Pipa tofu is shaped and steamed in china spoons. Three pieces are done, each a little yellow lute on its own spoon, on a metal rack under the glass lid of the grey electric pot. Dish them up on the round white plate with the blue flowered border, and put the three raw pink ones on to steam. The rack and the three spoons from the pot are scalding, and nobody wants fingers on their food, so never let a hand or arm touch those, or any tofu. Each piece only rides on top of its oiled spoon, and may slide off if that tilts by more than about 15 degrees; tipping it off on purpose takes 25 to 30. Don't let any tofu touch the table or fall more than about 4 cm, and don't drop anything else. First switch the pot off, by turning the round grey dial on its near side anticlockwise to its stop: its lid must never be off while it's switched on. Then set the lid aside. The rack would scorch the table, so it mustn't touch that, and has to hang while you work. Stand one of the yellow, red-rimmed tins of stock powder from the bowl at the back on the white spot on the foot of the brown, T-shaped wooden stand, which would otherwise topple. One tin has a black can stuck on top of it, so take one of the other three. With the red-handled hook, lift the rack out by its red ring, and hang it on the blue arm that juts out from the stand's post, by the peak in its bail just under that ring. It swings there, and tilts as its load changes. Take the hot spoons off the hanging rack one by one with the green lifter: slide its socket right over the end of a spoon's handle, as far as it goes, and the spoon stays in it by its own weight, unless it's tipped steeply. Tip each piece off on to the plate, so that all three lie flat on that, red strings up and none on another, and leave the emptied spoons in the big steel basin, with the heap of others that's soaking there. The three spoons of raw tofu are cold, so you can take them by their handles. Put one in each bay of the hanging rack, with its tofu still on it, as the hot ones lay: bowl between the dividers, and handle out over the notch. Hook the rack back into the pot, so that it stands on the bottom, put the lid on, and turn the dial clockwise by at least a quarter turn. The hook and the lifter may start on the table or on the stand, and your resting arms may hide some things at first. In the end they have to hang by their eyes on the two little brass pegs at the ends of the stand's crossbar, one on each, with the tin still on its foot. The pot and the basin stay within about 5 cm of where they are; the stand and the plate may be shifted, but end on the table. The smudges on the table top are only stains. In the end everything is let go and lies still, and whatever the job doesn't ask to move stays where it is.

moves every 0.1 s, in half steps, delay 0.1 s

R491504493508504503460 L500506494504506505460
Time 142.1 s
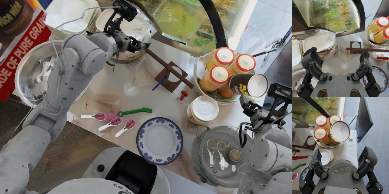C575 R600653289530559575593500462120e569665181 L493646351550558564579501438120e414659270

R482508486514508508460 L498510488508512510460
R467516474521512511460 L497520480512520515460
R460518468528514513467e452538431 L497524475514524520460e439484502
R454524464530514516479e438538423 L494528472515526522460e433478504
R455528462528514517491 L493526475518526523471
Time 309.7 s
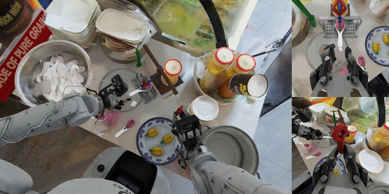C575 R530668283467530590594500534016e567572215 L481698305565565540552500415029e368642251

L477518430499494498500
L482524430501494497500e481498451
L483524427499496496500e484500448
L482524425498492494500
L482522430499492496500
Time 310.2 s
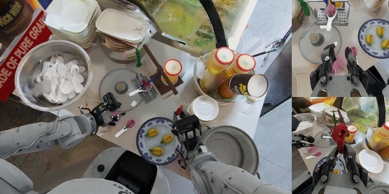C575 R530668283467530590594500534016e567572215 L475701288565561546557501418029e361637240

L482526425497494497500
L483524427499494498500
L483524427497492499500
L484520436496492500500
L484518446496494501500
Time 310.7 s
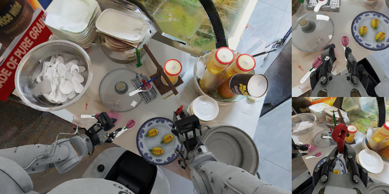C575 R530668283467530590594500534016e567572215 L470706271563560549562500421029e359635231

L485514456496496501500
L488512464496496501500e499498468
L492510473e499500470
L492510479497496503500
L492510486497496503500
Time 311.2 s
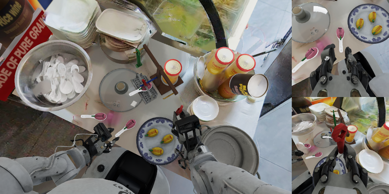C575 R530668283467530590594500534016e567572215 L468708264561561550564500423029e358635225

L492510486497496503500
L493510488
L493512488497498503500
L493510488497498503500
L495506491
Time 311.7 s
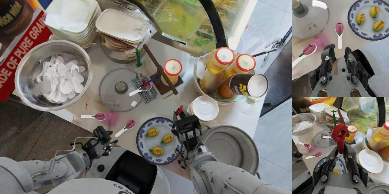C575 R530668283467530590594500534016e567572215 L466710261559563550565500424029e359635224

L496504495
hold
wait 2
L505514509498498501500
L512524515
L511516513
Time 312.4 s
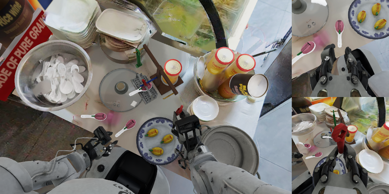C575 R530668283467530590594500534016e567572215 L466712261558565550566500425029e359636223

L510514509
L510514509
L511514511
L509510507
L508510505
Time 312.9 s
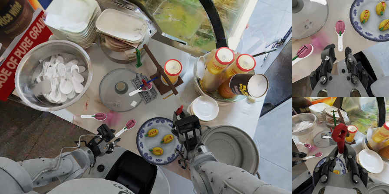C575 R530668283467530590594500534016e567572215 L468716264558564550566500425029e362640223

L508512505
L509512507
L508510505
L506504504
hold
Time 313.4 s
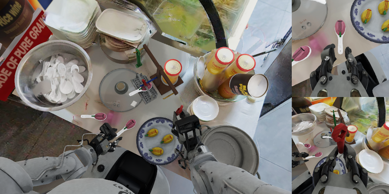C575 R530668283467530590594500534016e567572215 L470719265558564550566500425029e363643222

hold
hold
L502500499498500501471
L502500499498500501471
L503498501500500500484
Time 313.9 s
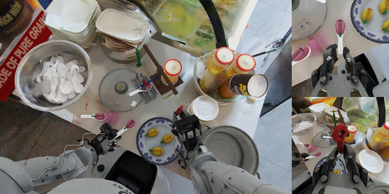C575 R530668283467530590594500534016e567572215 L470719265557565550566499425016e363643222

L503498501500500500486
L502498499500500500486
L502498499500500500486
hold
hold
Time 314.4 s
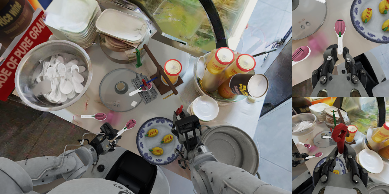C575 R530668283467530590594500534016e567572215 L470719265557565550566499425014e363643223

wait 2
L501478502
L501458502
L503454525502504499490
L506458545502510499490
L509460563502512499490
L510464571502514499490
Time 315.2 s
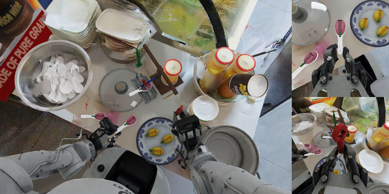C575 R530668283467530590594500534016e567572215 L471710270559566547563498422014e361640228

L509470563504512500490
L507460564504512500490e498490529
L509450561502512499490e497486531
L505448558504508499490
L505458541503508501490
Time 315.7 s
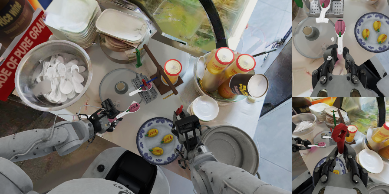C575 R530668283467530590594500534016e567572215 L473700286564565540554498416014e360636238

L502476523
L502488510
hold
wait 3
L520502512
L539504524
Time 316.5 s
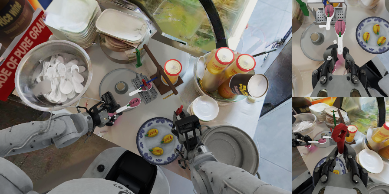C575 R530668283467530590594500534016e567572215 L474697289564566539552499415014e361636241

L556500534
L559500537
L542498525
L534502521
L533510519
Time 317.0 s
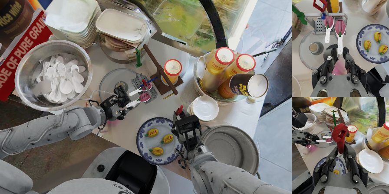C575 R530668283467530590594500534016e567572215 L485698296565566539552499415014e370648245

L525506516
L520506512
L520510512
L519510510
L512510508
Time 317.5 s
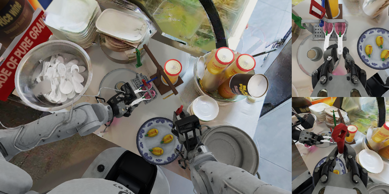C575 R530668283467530590594500534016e567572215 L491700299565566539552499415014e376653247

L508512505
L506512504
L503510503503502501490
L500508504505502502490
L498508505505500502490e503506492
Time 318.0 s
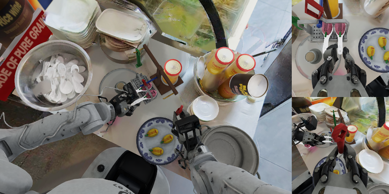C575 R530668283467530590594500534016e567572215 L492702300564566539551501414014e378654247

L498510505503500503490e505508492
L498508501
L497504499
hold
hold
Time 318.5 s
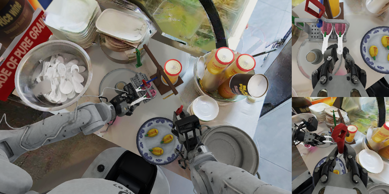C575 R530668283467530590594500534016e567572215 L492703301564566541551503414014e378655246

L500502500500500500516
L500502500500500500516
L500502500500500500513
hold
hold
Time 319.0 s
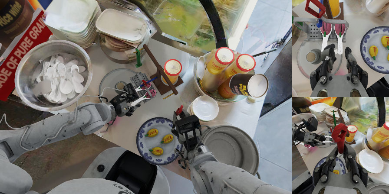C575 R530668283467530590594500534016e567572215 L492703301564566541551504414029e377654246

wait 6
L482488488
L467476476
L449474473503502503500
L437480471505506507500
L452490480503504507500
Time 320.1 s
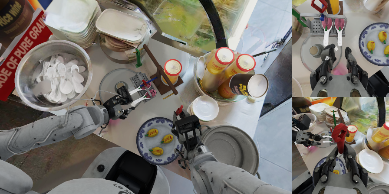C575 R530668283467530590594500534016e567572215 L483699296563566540549506413029e370647244

L450500487505508509500
L437506488507512512500
L425512484508514516500e455422500
L453506488506508510500e474450495
L452510486504508511500
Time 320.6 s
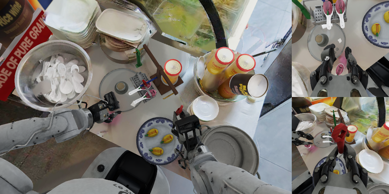C575 R530668283467530590594500534016e567572215 L469700292560570539541515410029e359630245

L440510489507512512500
L426516486508516516500
L451512489506510510500
L452514486506510510500
L439512485509512513500
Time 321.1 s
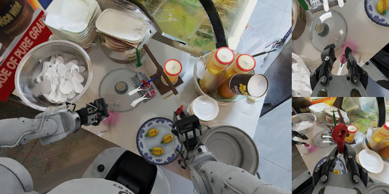C575 R530668283467530590594500534016e567572215 L456702290558572538529525408029e355615246

L426518479507514519500
L452512486504506511500
L453512488507504512500
L447514484510508515500
L446516482508508516500
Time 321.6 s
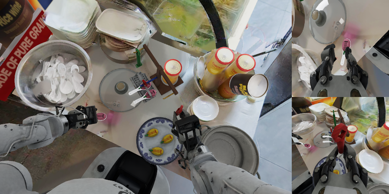C575 R530668283467530590594500534016e567572215 L441706286551577539516536408029e352609237

L463510487504506511500
L472510489504504511500
L474510493507504512500
L478510493507502512500
L483508494504502511500e500490511
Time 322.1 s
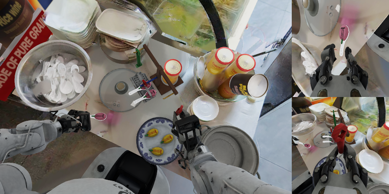C575 R530668283467530590594500534016e567572215 L433709284545580541508542409029e351606233

L489506494503502507500e501490513
L492502497504502505500
L492504497504502505500
L490504497503502507500
L489504498504502509500
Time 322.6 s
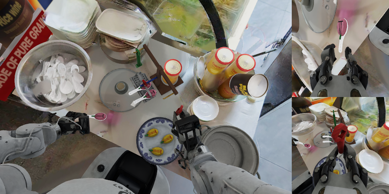C575 R530668283467530590594500534016e567572215 L430711283540581543503545411029e351605234

L493502498503500507500
hold
hold
L503498503
L503498503
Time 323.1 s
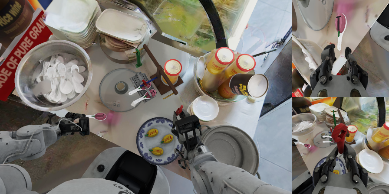C575 R530668283467530590594500534016e567572215 L428711282536582544501546411029e352605236

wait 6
L500516511500502500500
L498534522497502499500
L496538523
L498532516
L499518498500498500500
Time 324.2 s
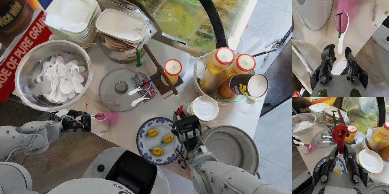C575 R530668283467530590594500534016e567572215 L428718286537582543501545411029e353607243

L499506485498494501500
L501502480493488494500e499500498
L504500483489486489500e498500488
L500502483484486487500
L502502482483484483500
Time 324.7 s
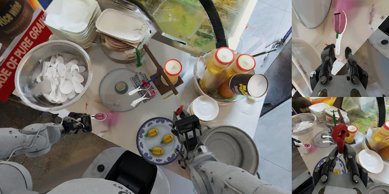C575 R530668283467530590594500534016e567572215 L429719282539583540513538408029e353607243

L499502485484484480500
L499502487484486480500
L498502490486484480500
L500502489486484480500
L499504487486486480500e499500485
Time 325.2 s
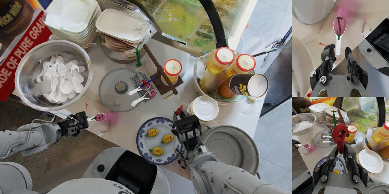C575 R530668283467530590594500534016e567572215 L430719279549580534532520407029e352608236

L501502491487488477500
L496504495485494478500
L491504504487498477500
L492502514490500480500
L492504512492500484500
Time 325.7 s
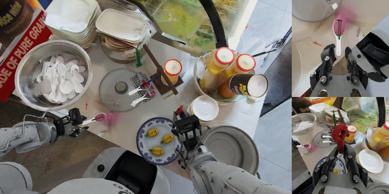C575 R530668283467530590594500534016e567572215 L431719278564572528539501408029e352609234

L496502506497500493500
L494502502
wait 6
L501500497
L502502495502500499500
L502502495
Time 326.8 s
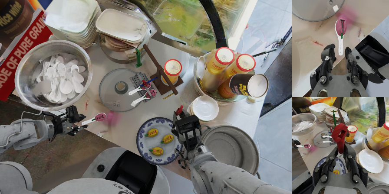C575 R530668283467530590594500534016e567572215 L430719278566570527539499408029e352609235

hold
hold
hold
L501498502502500499471
L501500502500500500471
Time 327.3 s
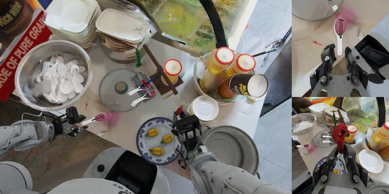C575 R530668283467530590594500534016e567572215 L430719278567569527539500408017e352609235

L500500500500500500484
L500500500500500500487
L500500500500500500487
L500500500500500500487
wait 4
L500480500
L500462500
L518452512500498500490
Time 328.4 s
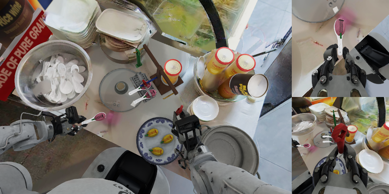C575 R530668283467530590594500534016e567572215 L431715279567569528539500408014e352608234

L532450528501496502490
L547452538503496501490
L550460541503494501490
L546468536
L547468538504498499490
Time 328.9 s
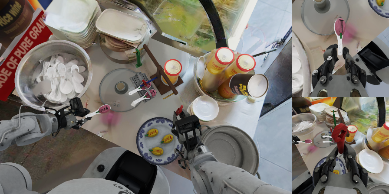C575 R530668283467530590594500534016e567572215 L439706286564571531543501410014e352607233

L548468546504496500490
L544470541e509498550
L544472541502498499490e512494560
L543476545503496501490
L542476542
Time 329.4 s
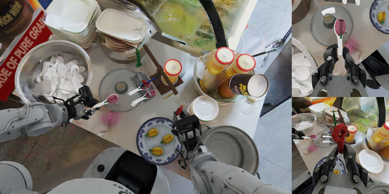C575 R530668283467530590594500534016e567572215 L449699296562570535547502412014e354607245

L537482535503498501490
L530488533
L528490528
L522494524503500501490
L515496518
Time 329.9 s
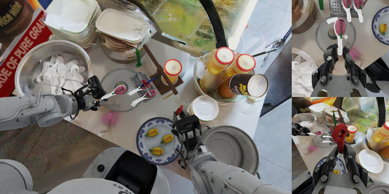C575 R530668283467530590594500534016e567572215 L458696305561570537549504413014e359605259

L513496512
L511496513501498502490
L511498513
L511498513
L509498513
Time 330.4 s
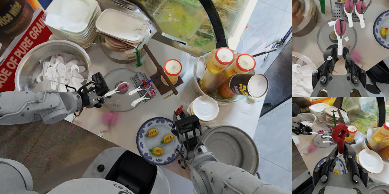C575 R530668283467530590594500534016e567572215 L461695307560571538550504413014e362603265

L509496513
L505496509
L502496506
L501498504
hold
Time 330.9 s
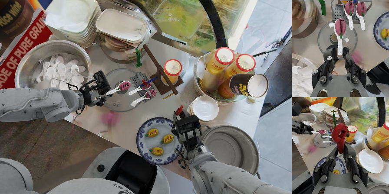C575 R530668283467530590594500534016e567572215 L462695309560571538549505413014e367601270

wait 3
L518500514502498499490
L538500526
L554504529499500503490
L555504530
L538502520
L528508517
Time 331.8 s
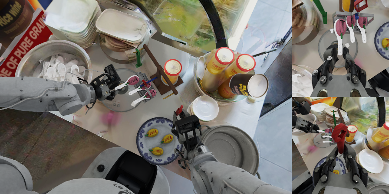C575 R530668283467530590594500534016e567572215 L473695316559571539551505414014e378597281

L527512520
L523508515
L517510511
L515512511
L514510509
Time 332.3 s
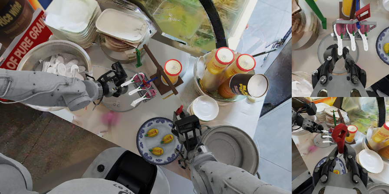C575 R530668283467530590594500534016e567572215 L479697320559571539551505414014e384598286

L508512505
L505514502
L501514502
L502512499498500501490
L500512496495500498490
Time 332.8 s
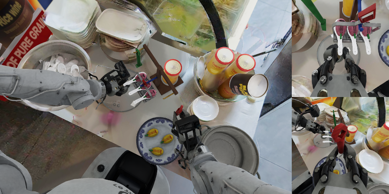C575 R530668283467530590594500534016e567572215 L480700321559571539551505414014e387599288

L502510495492500497490e495514498
L500512496493500498490
L499508498
L497504497
hold
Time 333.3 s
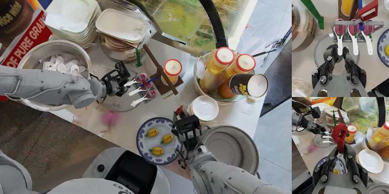C575 R530668283467530590594500534016e567572215 L481701321560571536551501414014e387600288

hold
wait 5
L500502500500500500517
L500502500500500500517
L500502500500500500514
hold
